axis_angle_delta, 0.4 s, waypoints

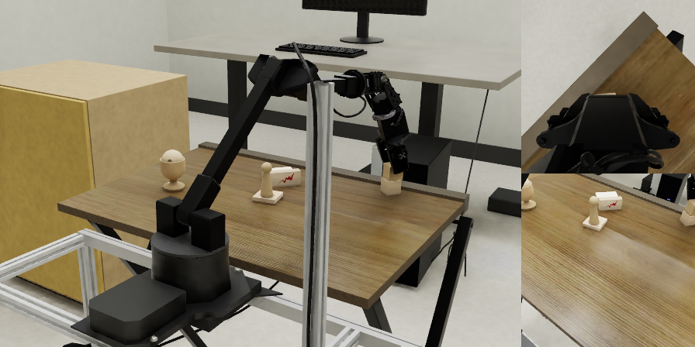R 495 -87 62, 21 -22 -95, -72 -69 0, 41. Camera -605 -507 449, 79 52 -33, 55 -84 0

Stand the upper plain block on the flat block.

position: 0.0 0.3 -0.4; rotation: 0.12 0.95 0.29 0.7; gripper: 4.2
